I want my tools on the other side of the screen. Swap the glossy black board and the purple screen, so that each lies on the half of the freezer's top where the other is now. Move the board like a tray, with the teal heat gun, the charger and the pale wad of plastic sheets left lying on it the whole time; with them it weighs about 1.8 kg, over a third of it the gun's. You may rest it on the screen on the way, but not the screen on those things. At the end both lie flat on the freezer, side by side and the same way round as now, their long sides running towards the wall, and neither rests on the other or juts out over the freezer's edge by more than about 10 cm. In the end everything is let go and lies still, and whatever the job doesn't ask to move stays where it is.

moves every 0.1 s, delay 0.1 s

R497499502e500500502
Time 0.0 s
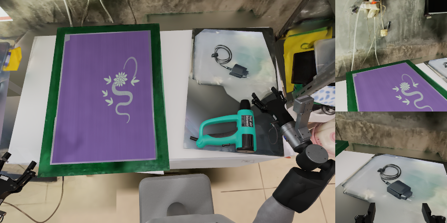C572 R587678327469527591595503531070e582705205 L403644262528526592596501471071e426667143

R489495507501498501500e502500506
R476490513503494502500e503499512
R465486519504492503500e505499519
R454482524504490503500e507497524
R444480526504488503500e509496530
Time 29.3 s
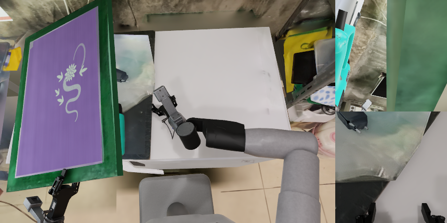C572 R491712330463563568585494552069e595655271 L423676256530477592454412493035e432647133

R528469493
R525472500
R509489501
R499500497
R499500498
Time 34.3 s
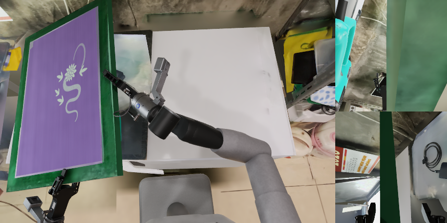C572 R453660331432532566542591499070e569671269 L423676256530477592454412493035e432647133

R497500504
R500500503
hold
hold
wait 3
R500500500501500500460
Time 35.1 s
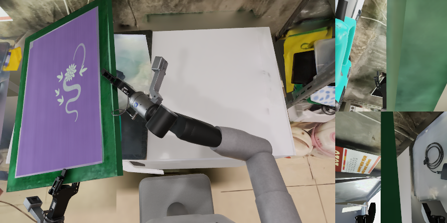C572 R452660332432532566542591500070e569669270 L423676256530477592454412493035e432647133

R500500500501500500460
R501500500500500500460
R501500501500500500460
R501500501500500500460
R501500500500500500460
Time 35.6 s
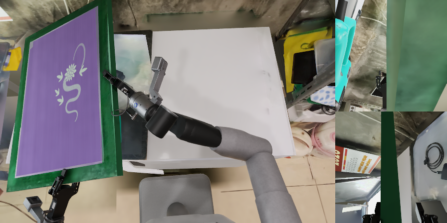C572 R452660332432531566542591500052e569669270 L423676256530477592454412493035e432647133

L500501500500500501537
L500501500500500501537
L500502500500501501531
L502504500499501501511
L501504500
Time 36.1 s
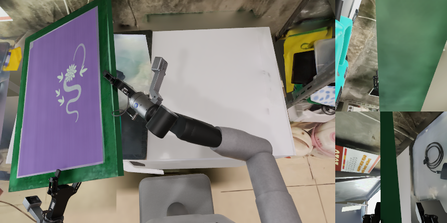C572 R452661332432532566543591500052e569669270 L423675256530475592453412492069e432647133

L501503500
L501502500
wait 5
L495503497499499500500
L490506495
L487506494498499500500
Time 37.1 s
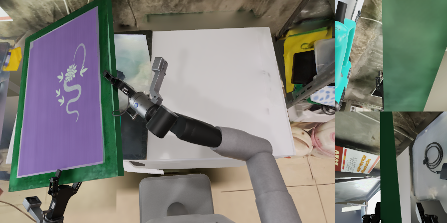C572 R452661332432532566543591500052e569669270 L422677255530477593454411493070e432647133

L487505495498498500500
L487505494
L487506494499498500500
L487506495498498501500e494494501
L490504496e493493502
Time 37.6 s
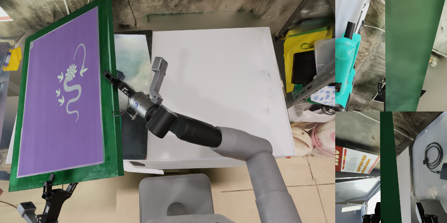C572 R452661332432532566542591500052e569669270 L415680253527480594454411494070e431647133

L489505496
L487506497499499500500
L486506499499498500500
L486505499499498500500
L486505499
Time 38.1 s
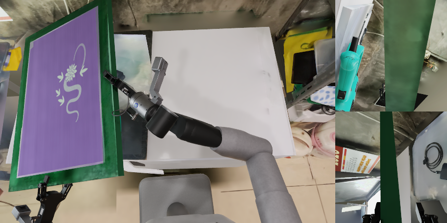C572 R452661332432532566542591500052e569669270 L410683251526483595455411496070e428646135

L486505498499499501500
L486505499e492497504
L489503499500499500500e492496503
L490505498499499500500
L488506498498498500500
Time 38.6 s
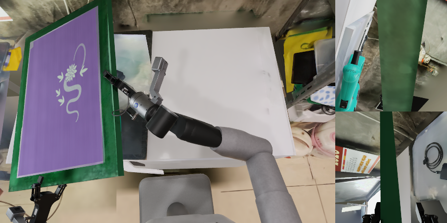C572 R452661332432532566542591500052e569669270 L403686251524484596456410496070e424646136

L487506498
L487507498499499501500
L486507498499498501500
L486506499
L487505499
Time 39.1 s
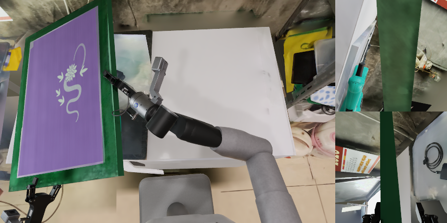C572 R452661332432532566542591500052e569669270 L397690250522487597457410497070e422647138

L490504499500499500500e492497505
L489505499e491496505
L489507498498499500500
L487507498
L487506498499499500500
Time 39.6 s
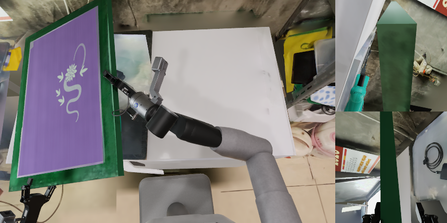C572 R452661332432532566542591500052e569669270 L391693249520488597458409498070e419647140

L486506498
L486505499499499500500
L486506499e491498506
L490505499
L491506498499499500500
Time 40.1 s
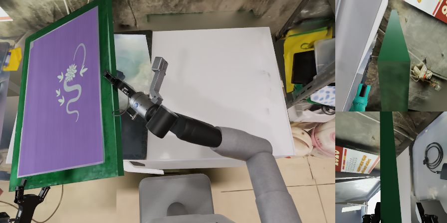C572 R452661332432532566542591500052e569669270 L384696249519490598458409498070e415648143

L488505498499498500500
L486505499499498500500
L486505499500498500500
L487505499500498500500
L487506498e491498507
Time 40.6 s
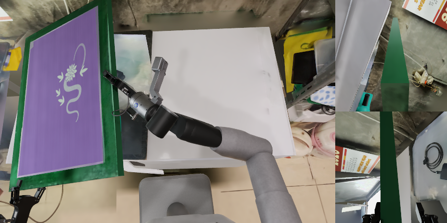C572 R452661332432532566542591500052e569669270 L378699248516492598458409499070e413649145

L487505499500498500500e490497508
L490506499
L490505499499498500500
L490504500
L491503501
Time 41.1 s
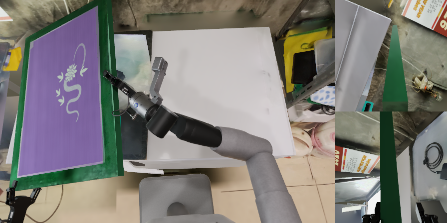C572 R452661332432532566542591500052e569669270 L372702247513493599459409499070e410649148

L492502501500499501500
L493502501
L494503500500499501500
L494502500e494498505
L494501500501499500500e494497506
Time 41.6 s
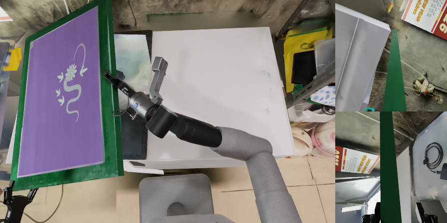C572 R452661332432532566542591500052e569669270 L369703248512493599460408498070e409651150

L496503500
L496503500
L496501501500499500500
L496501501
L497501500
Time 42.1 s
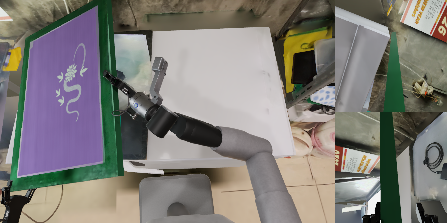C572 R452660332432532566542591500052e569669270 L366704248510493599460408498070e407651152

L496501500500499501500
L496501500
L496501500
L497501501
L497501501
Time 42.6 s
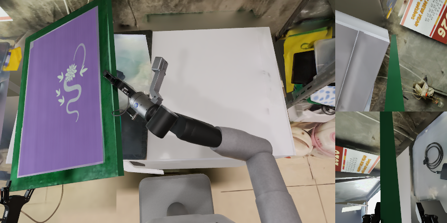C572 R452660332432532566542591500052e569669270 L365705248509494599462408498070e407652153

L496501500
L496501500500499500500
hold
hold
hold
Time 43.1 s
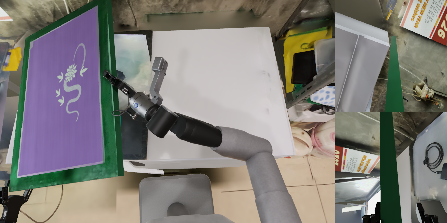C572 R452660332432532566542591500052e569669270 L363706248509494599462408498070e406652154

hold
L501499500500500500460
L500499500500500500460
L499499500500500500460
L499499500501500500462
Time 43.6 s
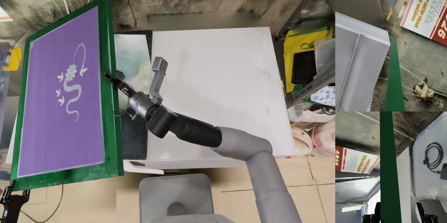C572 R452660332432532566542591500052e569669270 L363706248509494599461408498039e406652153

L499499500501500500470
L499499500500499500470
L499499500500499500470
R505499502502499502490 L504495501502500502490
R511498503503499505490 L508491502503500504490
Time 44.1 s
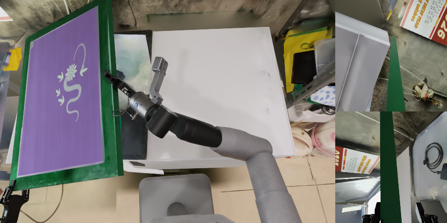C572 R452660332432532566542591500052e569669270 L363706248509494599461408498031e406652153

R515498503504498506490 L510488504504500505490
R515495503505498507490 L509486504505500505490
R510495501504498505490 L506489503504500503490
R510495501502499503490 L506489503503500502490
R512494502502499503490 L508487504503500502490
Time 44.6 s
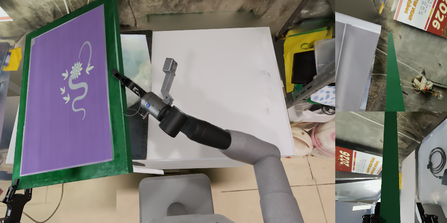C572 R458661334428523566535594505052e577674267 L368702249510490599468405494032e409653150

R514494502503499504490 L509486505503501502490
R514495502503500504490 L509487505502501502490
R513496502502500504490 L508488504502501502490e508502493
R512495501502499503490 L508488503502501502490e509503493
R509494501502499503490 L506488503503500501490
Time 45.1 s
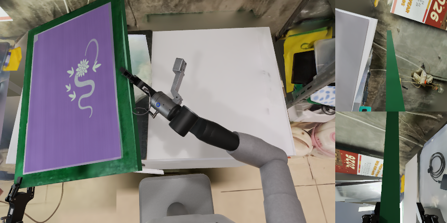C572 R465660335427518566530595507053e583676264 L373698250513489598472404493032e411652148

R508493501502499503490 L505489504503501501490
R508495500 L505491503
R508495499 L505491503502501501490
R507494499502500502490 L504491503
R506494500 L503492503502500502490
